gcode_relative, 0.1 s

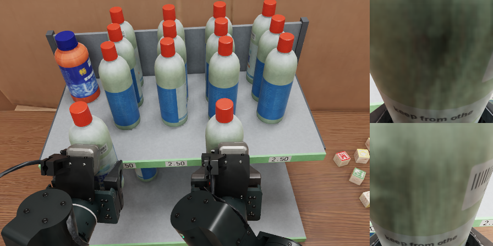R 302 -27 340, 97 -3 -23, -2 -100 5, 57. L 293 184 349, 97 -5 -23, -6 -100 -1, 58. Camera -9 8 793, 67 6 -74, 4 -100 -5

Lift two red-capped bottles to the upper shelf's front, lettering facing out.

T1 G91 G1 X20.4 Y1.3 Z1.8 A-0.5 B0.4 C-0.7 S16.6
T2 G91 G1 X23.2 Y3.1 Z2.8 A0.3 B-0.2 C0.2 S17.1
